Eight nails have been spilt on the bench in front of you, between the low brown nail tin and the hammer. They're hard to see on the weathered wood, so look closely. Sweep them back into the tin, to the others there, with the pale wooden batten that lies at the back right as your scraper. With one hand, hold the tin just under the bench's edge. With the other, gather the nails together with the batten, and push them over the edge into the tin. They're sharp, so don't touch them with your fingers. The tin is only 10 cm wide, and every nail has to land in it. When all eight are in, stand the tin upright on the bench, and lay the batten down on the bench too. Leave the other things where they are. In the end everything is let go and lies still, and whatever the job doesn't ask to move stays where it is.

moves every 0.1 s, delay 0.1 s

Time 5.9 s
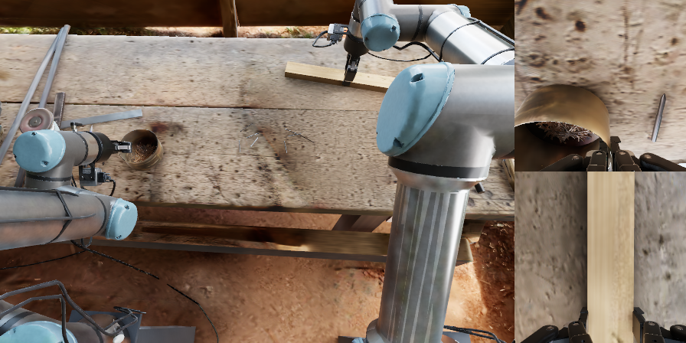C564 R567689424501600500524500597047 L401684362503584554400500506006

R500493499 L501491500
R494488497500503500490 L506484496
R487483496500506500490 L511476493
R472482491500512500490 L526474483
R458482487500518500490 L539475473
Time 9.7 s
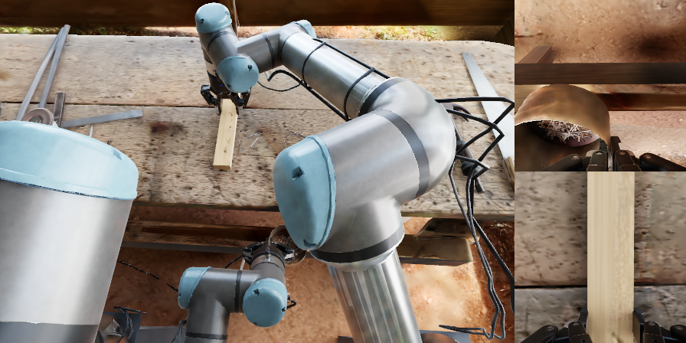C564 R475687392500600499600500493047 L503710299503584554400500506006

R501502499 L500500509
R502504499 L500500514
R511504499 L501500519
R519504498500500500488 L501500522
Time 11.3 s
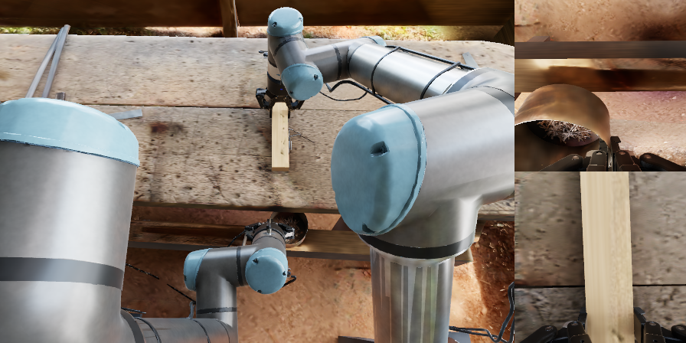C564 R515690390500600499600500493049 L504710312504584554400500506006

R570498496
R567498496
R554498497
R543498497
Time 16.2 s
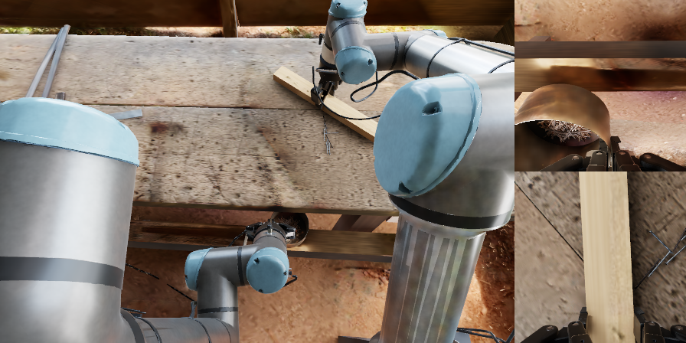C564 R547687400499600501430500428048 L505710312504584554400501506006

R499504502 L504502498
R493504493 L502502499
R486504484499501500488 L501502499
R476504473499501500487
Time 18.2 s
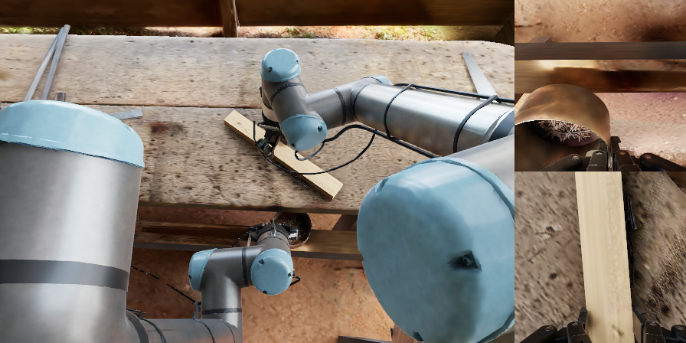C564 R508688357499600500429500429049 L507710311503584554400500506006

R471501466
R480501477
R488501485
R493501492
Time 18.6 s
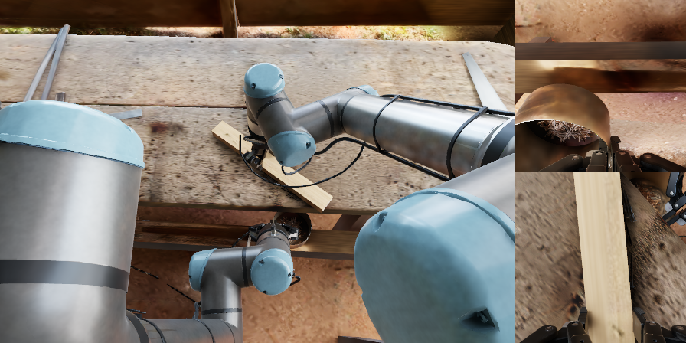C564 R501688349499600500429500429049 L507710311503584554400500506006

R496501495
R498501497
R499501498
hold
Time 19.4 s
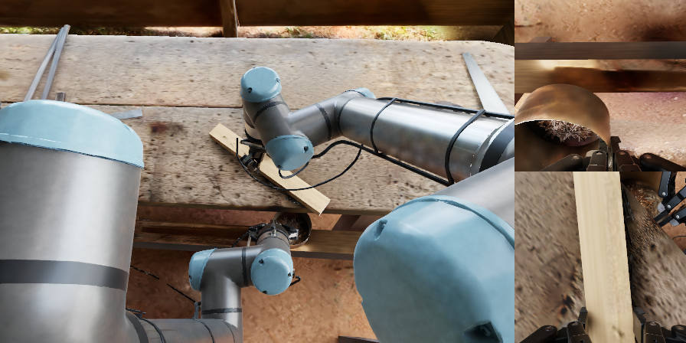C564 R499689347499600500429500429049 L507710311503584554400500506006

hold
R498500499 L499500500
R497501497
R493501493 L498500500
R490502489 L497500501
R488502486 L493500501
R486502485 L490500501
R485501484 L482500501
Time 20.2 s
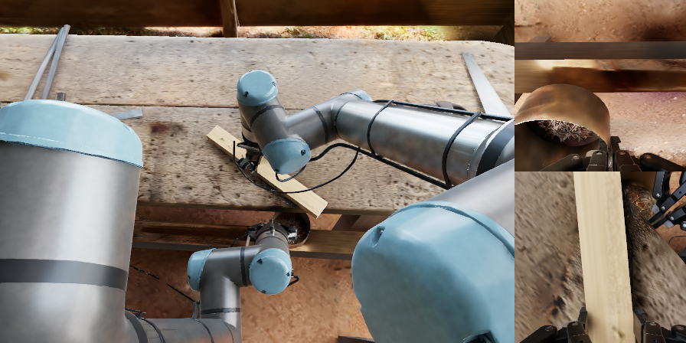C564 R497689345499600500429500429049 L506710312503584554400500506006

R485500483 L475500502
R484500483 L469500502
R484500482 L465500502
R484500482 L463500502
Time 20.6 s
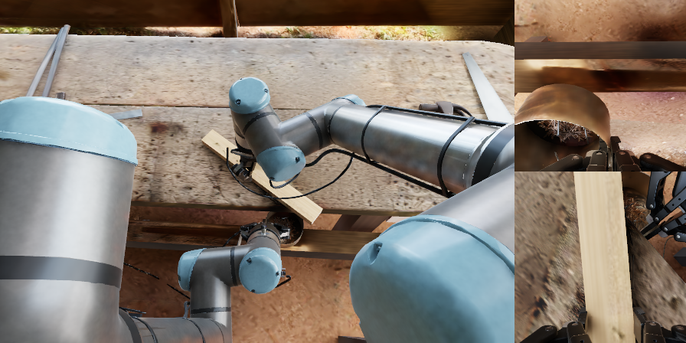C564 R494689341499600500429500429049 L500710312503584554400500506006

R485500482 L462500502
R485500483 L462500502
R485500483 L462500502
R485499483 L463500502
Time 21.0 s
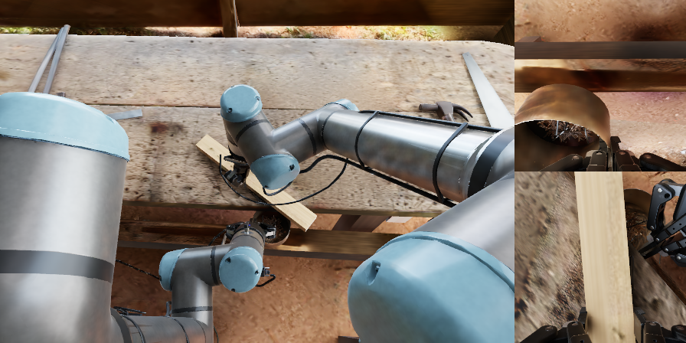C564 R490690337499600500429500429049 L491710313503584554400500506006

R484499483 L463500501
R484499482 L463500501
R484500482 L463500501
R484500482 L463500502
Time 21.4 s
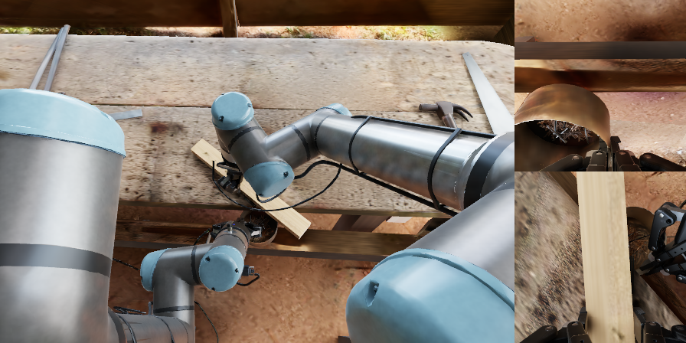C564 R486689332499600500429500429049 L482710313504584554400500506006

R485500482 L463500502
R485500483 L463501502
R485500483 L463501502
R485500483 L463501501
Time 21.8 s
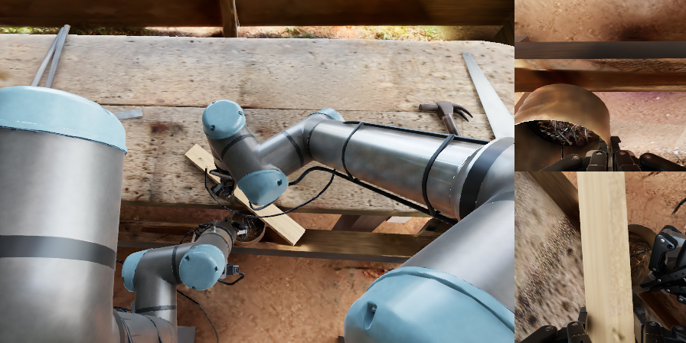C564 R482690328499600500429500429049 L474710314504584554400501506006

R485500483 L463501501
R487499485500500500460 L469501501
R489499488500500500460 L475501501
R493499492500500500460 L483501500
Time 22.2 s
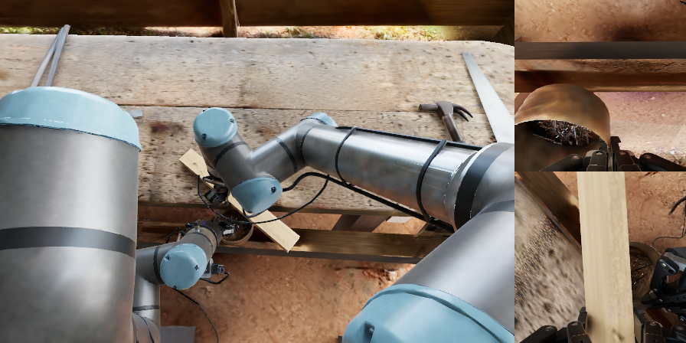C564 R479690324499600500429500429049 L465710314504584554400501506006

R496499495 L489501500
R498500498500500500460 L494501500
R499499499500500500460 L497501500
R500500500500500500460
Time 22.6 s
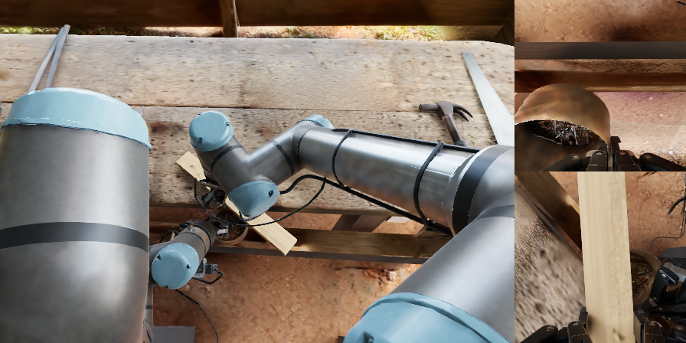C564 R478690323499600500429500429048 L462710314504584554400501506006

R500500500
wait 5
R502498502 L501500499
R504496504 L502500498
R510494512 L509500490
R517492520 L515500483
R526493531 L525499473
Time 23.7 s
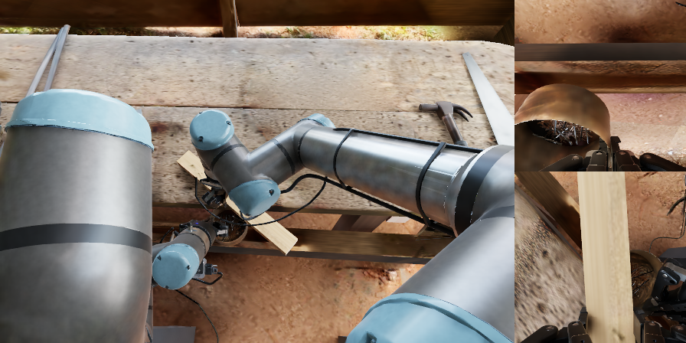C564 R478689323499600500429500429048 L462710314503584554400500506006

R534494540 L532499465
R540496546 L535497462
R544497551 L535495462
R546499553 L526482470
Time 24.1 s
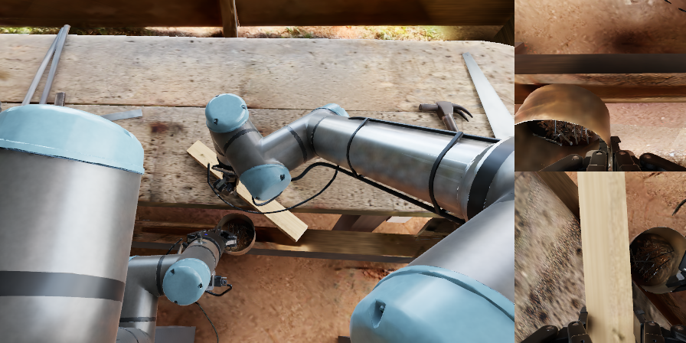C564 R486687332499600500429500429048 L469710306503584554400500506006

R548500554 L517469478
R548502554 L507449487
R547502553 L499433493
R542503547 L494421497
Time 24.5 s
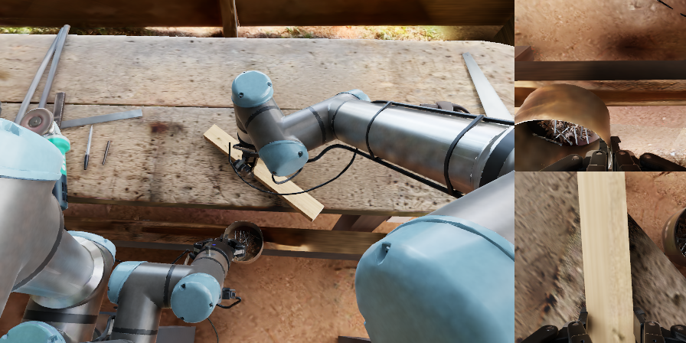C564 R497687345499600500429500429048 L473704300503584554400500506006

R537504542 L490415499
R529505533 L485421509
R523506526 L480428518
R517506518 L472448536
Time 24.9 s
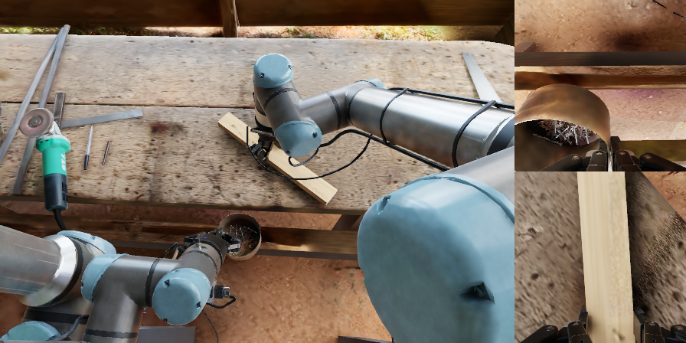C564 R506687355499600500429500429048 L471685300503584554400500506006

R512505513 L466466551
R508504508 L461481564
R505503505 L458492572
R502502503 L456497577
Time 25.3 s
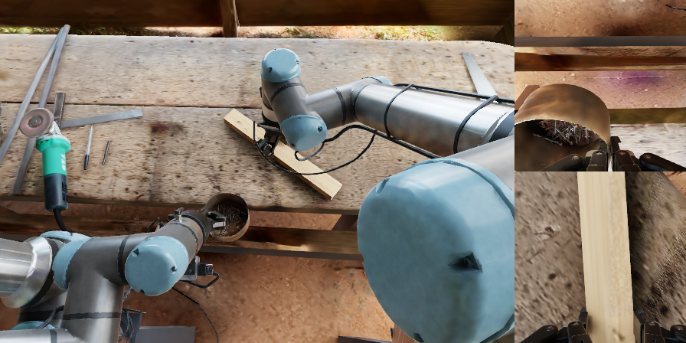C564 R509688358499600500429500429048 L464676311503584554400500506006

R501502502 L455501580
R500502502 L457503578
R500501501 L458506575
L466511561
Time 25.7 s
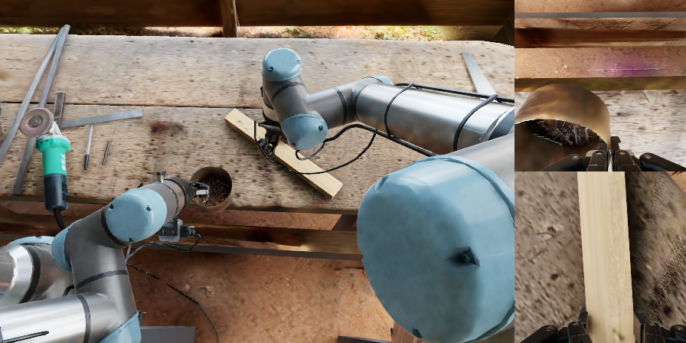C564 R510689359499600500429500429048 L454676329503584554400500506006

L474516547
L483519531
L490520518
L495516510
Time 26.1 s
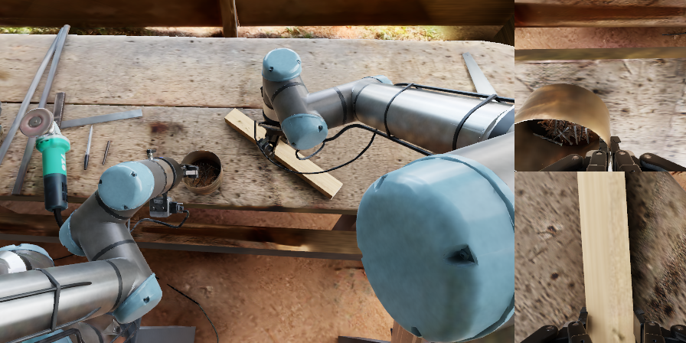C564 R510689359499600500429500429048 L447680341503584554400500506006

L498512505
L499508502
L500505501
L500503500
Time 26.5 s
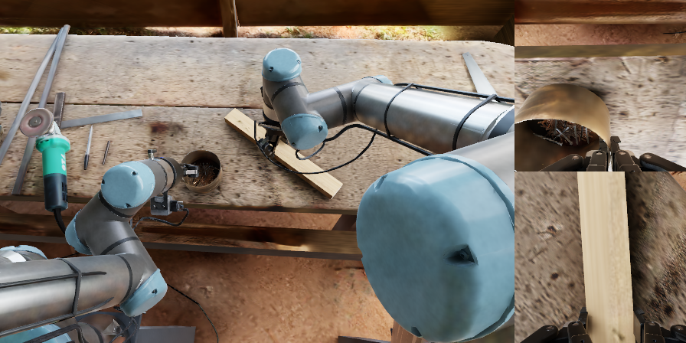C564 R510689359499600500429500429048 L446683343503584554400500506006

hold
hold
hold
hold
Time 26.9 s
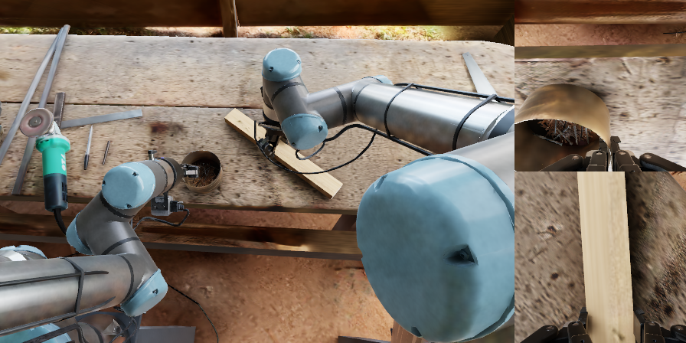C564 R510689359499600500429500429048 L446683343504584554400500506006

R500500500500500500518 L500500500500500500514
R500500500500500500518 L500499500500500500513
R500500500500500500518 L500499500500500500513
R500499500500500500518 L500499500500500500513
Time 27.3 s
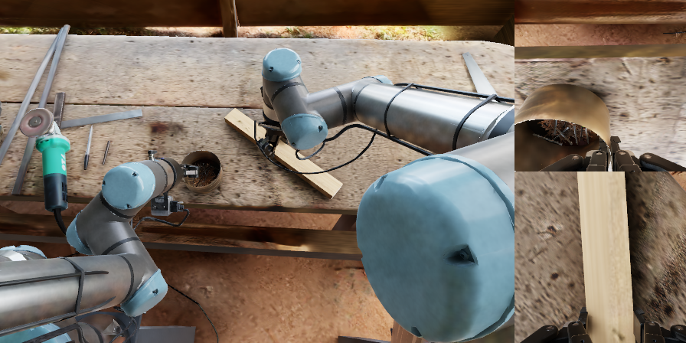C564 R510689359499600500429500429048 L446683343504584554400500506011

R500495500500500500518 L500494497
R500491500 L500489494
R500479500 L499478487
R500467501 L499469481
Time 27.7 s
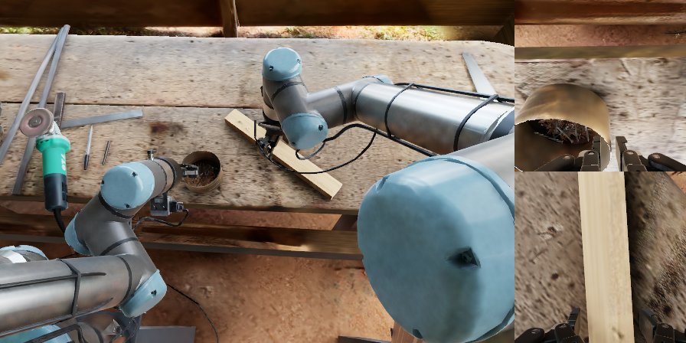C564 R510688359499600500429500429066 L446682342503584554400500506019

R500451501 L499455475
R500438501 L498444471
R500428500 L498434469
R500422500 L497428467
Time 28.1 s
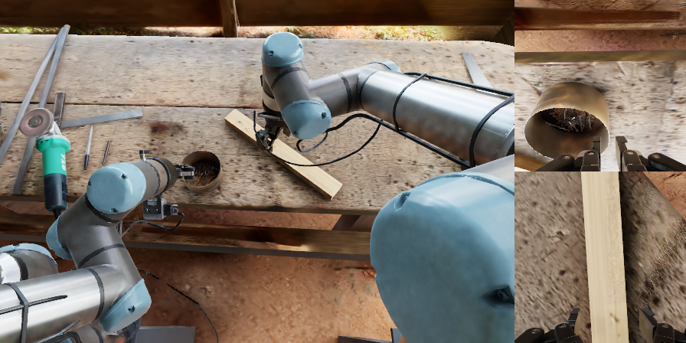C564 R510678359499600500429500429066 L446673337503584554400500506019

R500431500 L498435472
R500442500 L498445476
R500460500 L499462484
R500475500 L499476490
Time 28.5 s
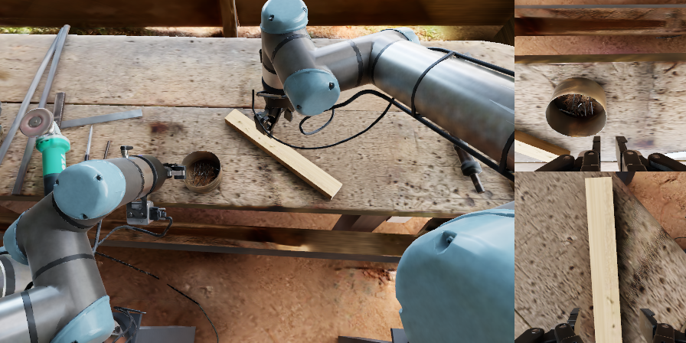C564 R510661359499600500429500429066 L445657330503584554400500506019

R500487500 L500486495
R500493500 L501492498
R500497500 L501495499
L501497500
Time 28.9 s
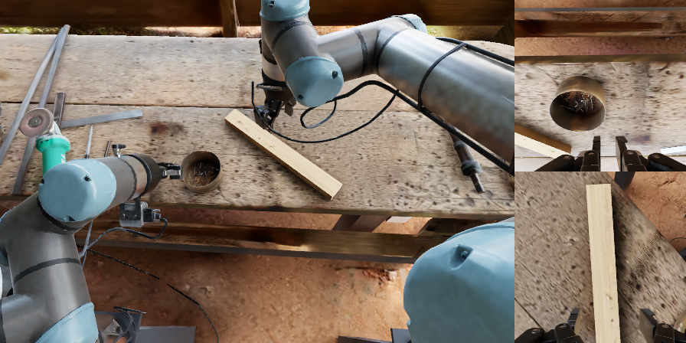C564 R510657359499600500429500429066 L445653328503584554400500506019

L501498500
hold
hold
hold
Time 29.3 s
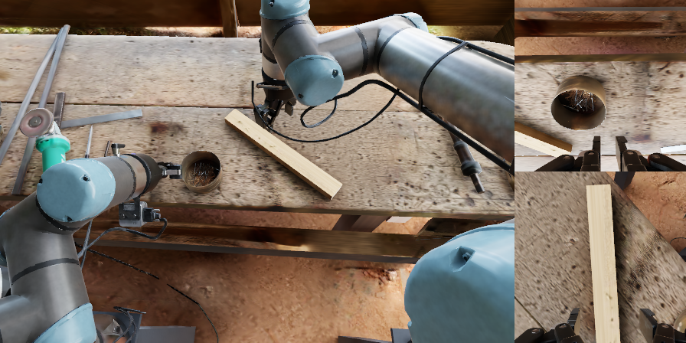C564 R510656359499600500429500429066 L445653328504584554400500506019

hold
hold
hold
hold
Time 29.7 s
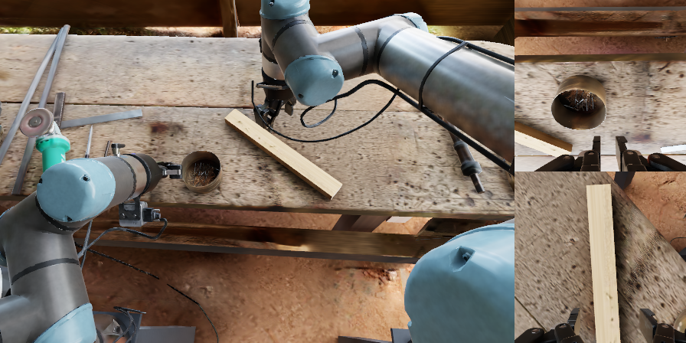C564 R510656359499600500429500429066 L445652328504584554400501506019

hold
hold
hold
hold
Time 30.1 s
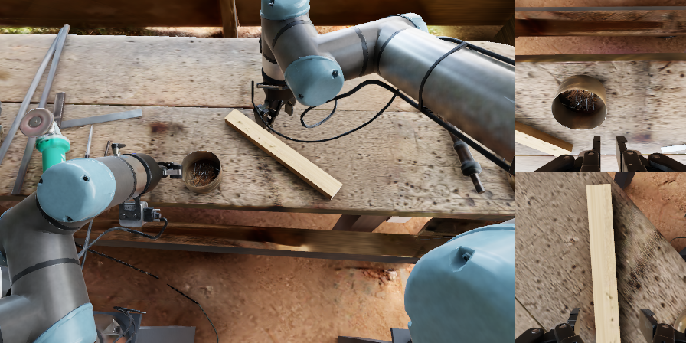C564 R510656359499600500429500429066 L445652328504584554400501506019

hold
hold
hold
hold
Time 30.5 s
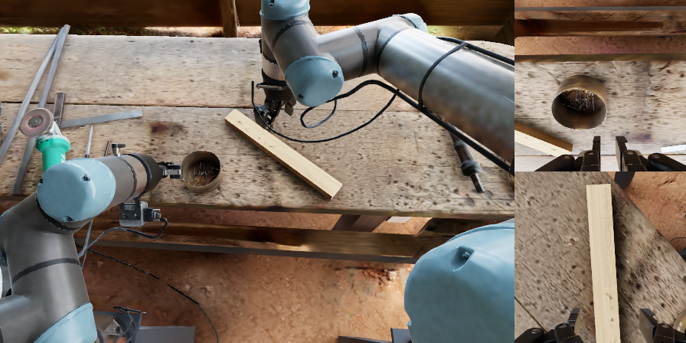C564 R510656359499600500429500429066 L445652328504584554400501506019

done
